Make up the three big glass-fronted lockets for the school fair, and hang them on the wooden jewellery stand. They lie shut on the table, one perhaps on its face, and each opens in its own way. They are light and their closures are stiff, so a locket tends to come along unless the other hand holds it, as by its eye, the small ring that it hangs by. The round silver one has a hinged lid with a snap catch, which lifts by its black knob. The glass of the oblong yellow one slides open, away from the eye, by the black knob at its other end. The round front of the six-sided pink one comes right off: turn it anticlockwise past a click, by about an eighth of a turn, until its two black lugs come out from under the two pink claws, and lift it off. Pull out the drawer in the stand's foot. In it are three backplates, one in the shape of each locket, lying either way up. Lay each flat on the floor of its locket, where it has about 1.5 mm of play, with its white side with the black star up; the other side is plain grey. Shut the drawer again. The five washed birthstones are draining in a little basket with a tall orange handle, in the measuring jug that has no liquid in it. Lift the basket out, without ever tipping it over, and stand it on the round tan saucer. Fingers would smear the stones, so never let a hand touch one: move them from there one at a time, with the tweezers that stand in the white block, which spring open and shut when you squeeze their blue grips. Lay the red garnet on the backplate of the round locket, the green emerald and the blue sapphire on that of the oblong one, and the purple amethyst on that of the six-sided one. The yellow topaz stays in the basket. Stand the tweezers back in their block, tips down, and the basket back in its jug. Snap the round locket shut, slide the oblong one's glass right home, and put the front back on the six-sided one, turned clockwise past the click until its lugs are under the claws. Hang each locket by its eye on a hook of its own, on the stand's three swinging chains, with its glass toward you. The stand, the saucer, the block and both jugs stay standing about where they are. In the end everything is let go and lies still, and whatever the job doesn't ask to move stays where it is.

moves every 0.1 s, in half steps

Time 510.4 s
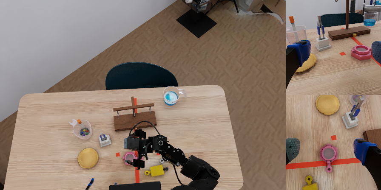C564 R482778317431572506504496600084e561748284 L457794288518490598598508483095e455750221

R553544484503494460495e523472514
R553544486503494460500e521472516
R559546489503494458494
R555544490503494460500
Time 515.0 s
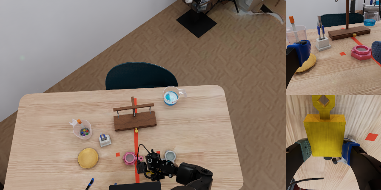C564 R518817304520598502483502599046e557752282 L457794288518490598598508483095e455750221

R503494508
R503494508
R503494508
R503496506
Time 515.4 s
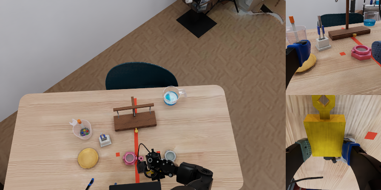C564 R519816304521598502483502599046e557751282 L457794288518490598598508483095e455750221

R502498504
hold
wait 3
R490490503511498513490 L509492507487502491494
R481480506522496524490 L517484511473506482494
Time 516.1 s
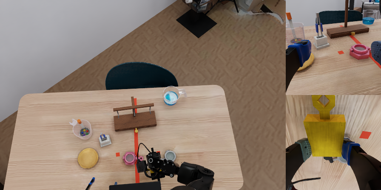C564 R518815306518598505482498598046e558751282 L458794289519494598598505481094e455749220

R484476505526496528490 L519474510470506477491
R488480499524496528490 L518476505468506479494
R488480499524496526490 L517476507468506479492e485460465
R488480499524494526490 L517476507468506479495e474462472
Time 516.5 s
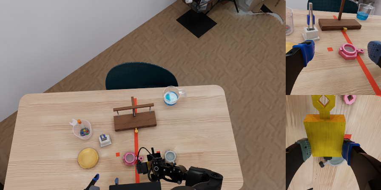C564 R512809309493596527482472594046e565748277 L461789292524514596596482479082e456742213

R484480497522494528490e527492460 L524476506468510477492
R486480497522494526490e526492458 L523476508468508477494
R486480497522496528490 L521476510468508477492e471476488
R484482495522496528490 L517474511470508479494e460480493
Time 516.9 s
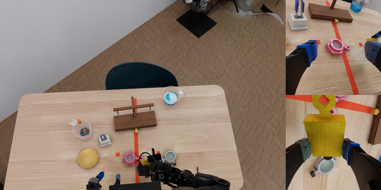C564 R508804310475588540485455588046e570746272 L465785295530530591592464481074e453738210

R486480499524496528490 L525476510468512479492
R484480497524494528490 L527474510468510477494
R486482499522494526490 L525472514470510477492
R488486499522494524490 L523472516472510478494
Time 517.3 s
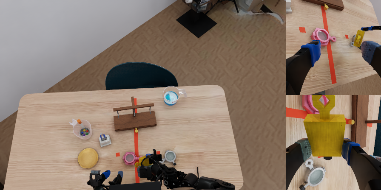C564 R503798313455569556495436576046e573743268 L471781297544547577582444488062e446736211

R486486499524496526490e504502474 L518470520474510480492
R486486497522496526490e500506474 L520470522474510480494
R482482497522496528490 L520468522474510478492
R478480500524494528490 L520468522474508478494
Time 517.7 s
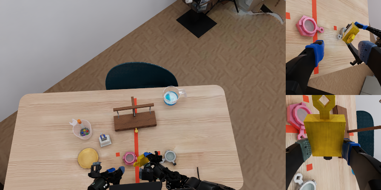C564 R500793314441549564506423564046e574743265 L475777299555555563571430499053e441740216

R478480502524494530490 L518468522474508480492
R478478504524494530490 L520468522474510480494
R480478504526496528490 L520468524476510480492
R478476504526496530490 L520468526476510478494
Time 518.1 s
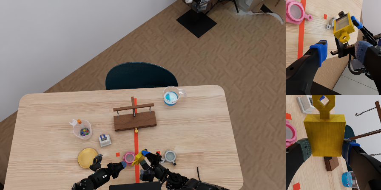C564 R497787315432526568519416551046e572745264 L478774301565558549561422512044e438745223

R476478502524494530490 L520470524476510478491e511546559
R476478502524494530490 L518474524472508480494e519546562
R478478504522496528490e464534477 L510478525487500487500
R482482505520498524490e462534473 L503486518
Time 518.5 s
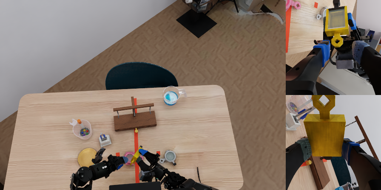C564 R492781317426497567535413536046e567751263 L481769305574557535552418523036e439752233

R486488503514502519490 L502494506
R488498495505500512490 L500498502e534516503
R490494499507500513490 Le540516503
R490490501511498513490e470520477 L502496506
